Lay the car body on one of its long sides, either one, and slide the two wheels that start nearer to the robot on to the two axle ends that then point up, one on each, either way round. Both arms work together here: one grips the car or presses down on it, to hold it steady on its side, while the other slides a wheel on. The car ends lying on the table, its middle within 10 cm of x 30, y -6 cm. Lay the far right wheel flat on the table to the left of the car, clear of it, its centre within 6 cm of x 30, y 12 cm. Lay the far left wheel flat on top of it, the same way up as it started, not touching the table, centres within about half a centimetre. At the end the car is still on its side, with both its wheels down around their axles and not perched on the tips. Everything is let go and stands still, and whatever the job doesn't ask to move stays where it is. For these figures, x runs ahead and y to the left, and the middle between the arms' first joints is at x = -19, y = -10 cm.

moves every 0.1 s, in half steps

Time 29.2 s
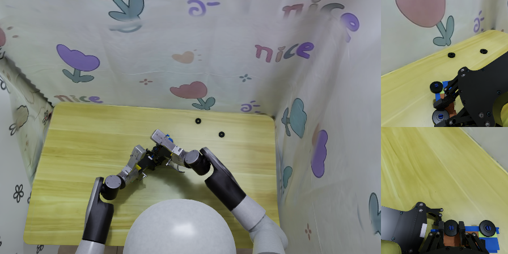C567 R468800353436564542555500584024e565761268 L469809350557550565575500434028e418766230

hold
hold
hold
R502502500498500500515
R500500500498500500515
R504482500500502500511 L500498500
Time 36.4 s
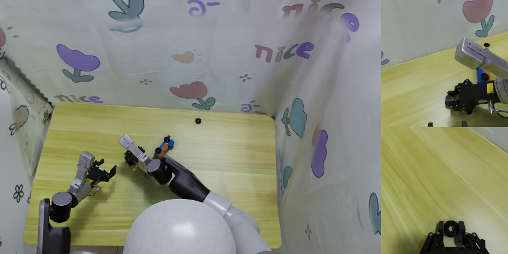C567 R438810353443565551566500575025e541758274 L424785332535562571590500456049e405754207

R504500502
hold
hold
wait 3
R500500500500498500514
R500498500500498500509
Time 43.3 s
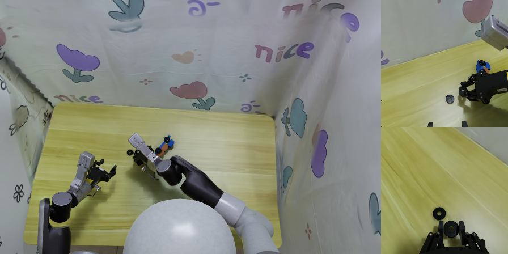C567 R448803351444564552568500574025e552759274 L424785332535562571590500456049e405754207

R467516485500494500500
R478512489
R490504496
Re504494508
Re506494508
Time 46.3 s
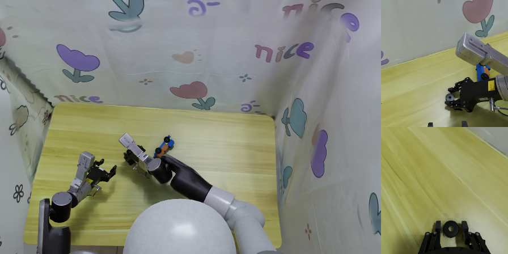C567 R439808353443565551566500575034e545754279 L424785332535562571590500456049e405754208

hold
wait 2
R500478498
R502458498
R508428498502506502500
R514410499504514504500
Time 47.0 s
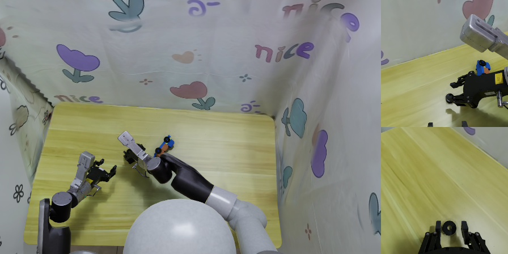C567 R440801352444565552568499574034e546755279 L424785332535562571590500456049e405754208

R535416485506520506506
R559432475506522506507
R588454464504524506509e558536446
R602464458504528506506e565536435
R600472462504526504507
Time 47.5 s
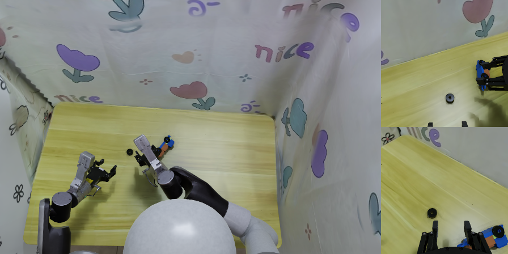C567 R459783345456559568583499556044e557763267 L424785332535562571590500456049e405754208

R584478464504520504505
R567482473504516504505
R555486478502514504500
R537488486500508502500
R524492491500504502500
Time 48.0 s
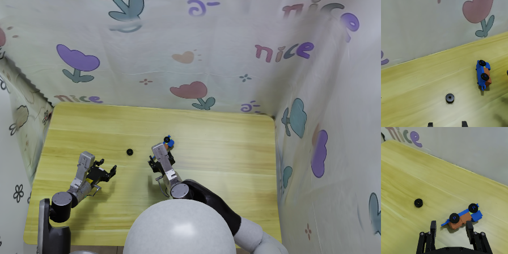C567 R473779339462556573589500546050e565766257 L424785332535562571590500456049e405754208

R512496499
R506500502
hold
hold
hold
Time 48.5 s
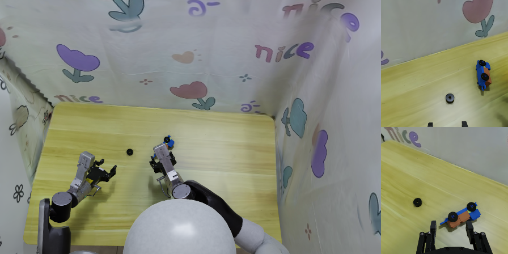C567 R474779339462556574589500545050e566766256 L424785332535562571590500456049e405754208

hold
hold
hold
hold
hold
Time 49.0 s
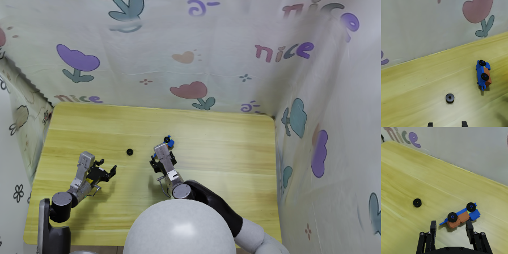C567 R474778339462556574589501545050e566766256 L424785332535562571590500456049e405754208

hold
hold
hold
hold
hold
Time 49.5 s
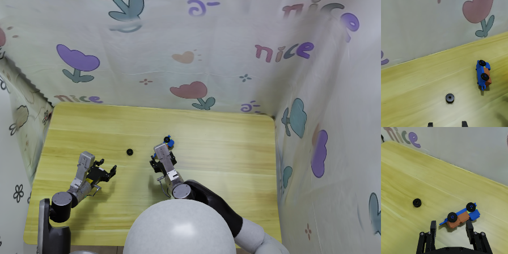C567 R474778340462556574589500545050e566766256 L424785332535562571590500456049e405754208

done
